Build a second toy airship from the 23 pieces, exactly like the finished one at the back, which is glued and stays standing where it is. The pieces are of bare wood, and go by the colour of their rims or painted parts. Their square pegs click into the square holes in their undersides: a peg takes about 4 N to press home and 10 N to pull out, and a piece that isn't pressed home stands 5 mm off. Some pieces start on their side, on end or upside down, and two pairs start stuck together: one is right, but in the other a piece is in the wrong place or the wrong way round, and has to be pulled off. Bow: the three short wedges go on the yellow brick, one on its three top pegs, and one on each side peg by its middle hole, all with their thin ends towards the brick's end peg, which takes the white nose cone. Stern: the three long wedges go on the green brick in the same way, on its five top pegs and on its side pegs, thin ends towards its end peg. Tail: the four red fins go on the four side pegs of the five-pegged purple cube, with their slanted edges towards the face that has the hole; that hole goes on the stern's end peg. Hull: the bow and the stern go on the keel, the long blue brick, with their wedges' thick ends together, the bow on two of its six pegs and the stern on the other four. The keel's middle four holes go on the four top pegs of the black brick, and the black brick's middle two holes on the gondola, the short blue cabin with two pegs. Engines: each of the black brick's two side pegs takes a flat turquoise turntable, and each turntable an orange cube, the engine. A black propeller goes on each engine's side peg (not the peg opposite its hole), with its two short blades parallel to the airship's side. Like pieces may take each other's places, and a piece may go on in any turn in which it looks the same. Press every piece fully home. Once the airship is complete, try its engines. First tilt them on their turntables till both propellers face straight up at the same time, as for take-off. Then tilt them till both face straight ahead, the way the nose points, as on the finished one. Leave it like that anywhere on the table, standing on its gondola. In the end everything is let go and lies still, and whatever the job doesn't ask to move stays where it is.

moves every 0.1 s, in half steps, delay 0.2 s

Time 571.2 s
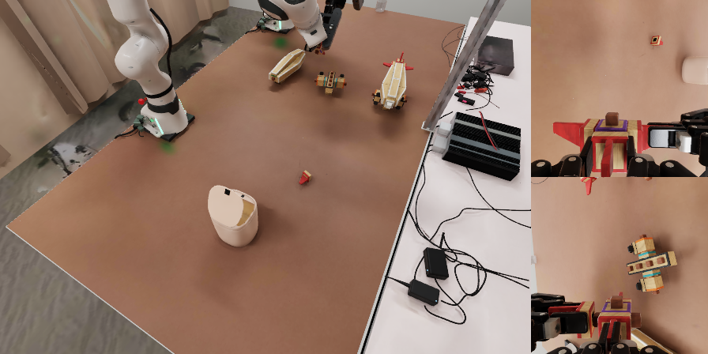C551 R548636523533572561465569437006e416544493 L554639532466571438466430437031e551557682

L494502501
L492504497
L491504498
L493504500
L493504500
L493504500
L493502500
L493502500
L493502500
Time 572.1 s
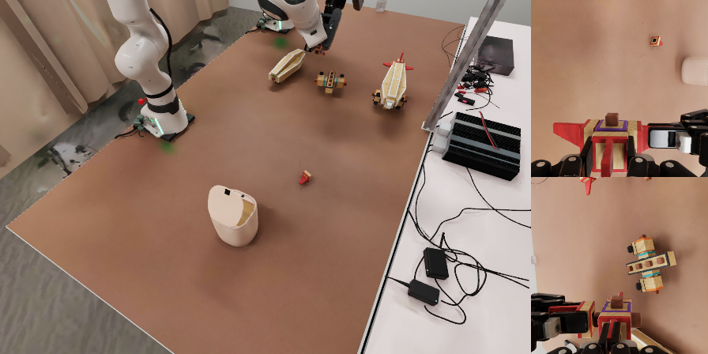C551 R548636523533572561465569437006e416544492 L554639532467571438466430438031e551557681

L493502502
R502496501 L493502502
R503496502 L496504502
R503496502 L498504503
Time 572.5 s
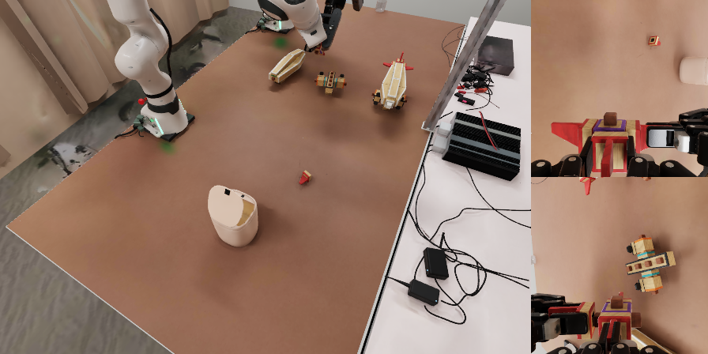C551 R548636523533572561465569437006e416544492 L553639532466570438466429438031e552557681

R503496502 L498504503
R503496502 L498504503
R503496502 L498504503
R503496502 L501496508
R503496502 L506488512
R502496501 L512482524496502499490
R500496503 L516478535492502501490
L517480538493502500490
L520482537
R498504493 L517486530
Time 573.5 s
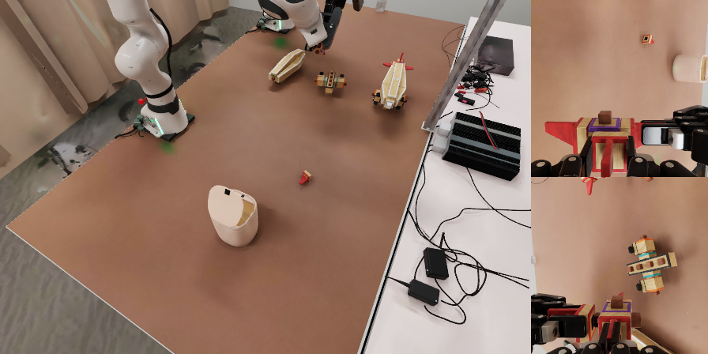C551 R548635524534572561465569437006e416544493 L553637532464567435467426441031e552557682

R496506492 L514488525502498494490
R496506492 L511490518502498494490
R496506492 L508494516502498494490
R495506494 L511492516502498494490
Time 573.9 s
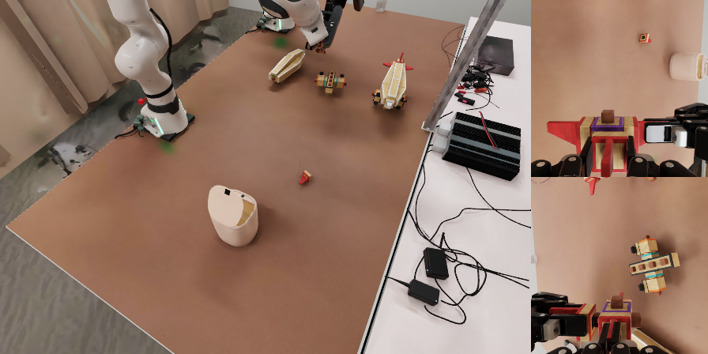C551 R549635524534572561466569437006e416544493 L554637533463566435467425443031e553556684

R495506496 L512490514
R494506498 L514488515
R494506501 L515488514
R494506501 L516488515
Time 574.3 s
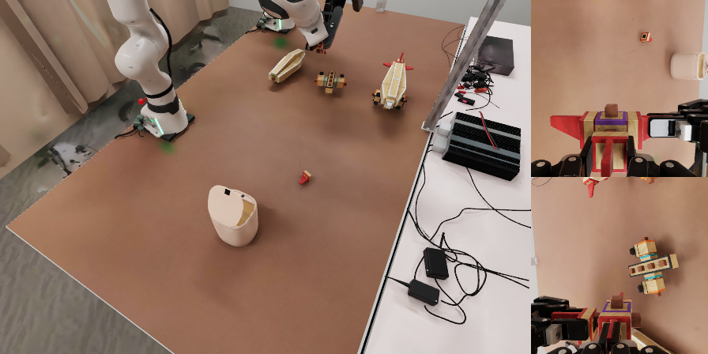C551 R549635523534572561465570437006e416544493 L553638533463566435467425442031e553556684

R496504502 L516488515
L515488514
L514490515
L512494514
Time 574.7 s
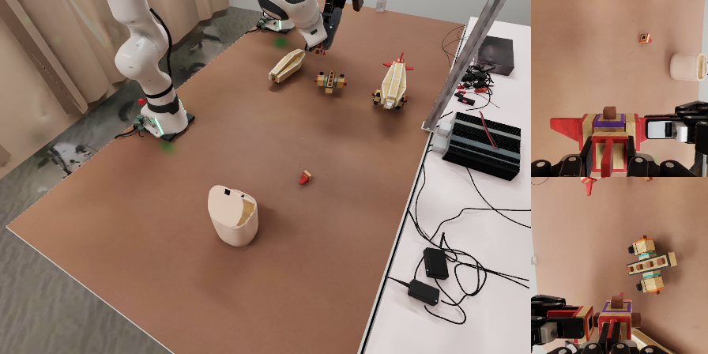C551 R548636523534572561465569437006e416544493 L553637533464566435467425443031e553556684

L507500510
L502502507
L499504502
hold
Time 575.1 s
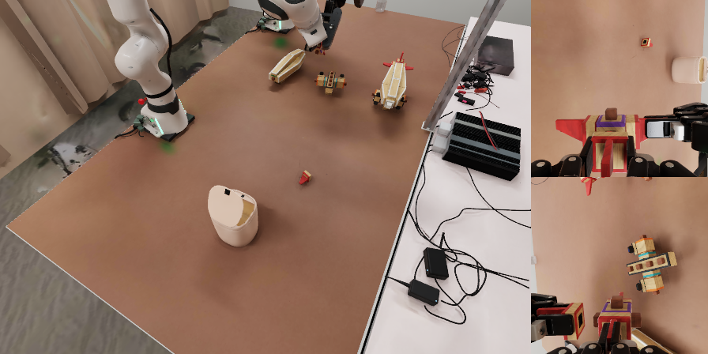C551 R548636523534572561465569437006e416544493 L555636535466567434465426442031e551554685

hold
hold
hold
hold
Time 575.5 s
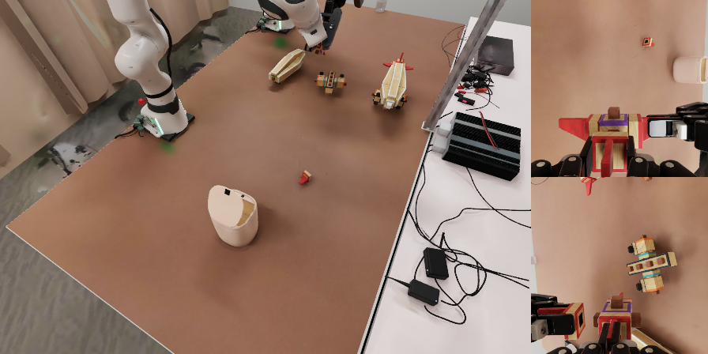C551 R548636523534572561465569437006e416544493 L555636536466568435466426442031e551554685

hold
L501498496
L499502494499500502490
L499504492498500503490
L497506490
L497508488
L495510486
L495508486
L494508485
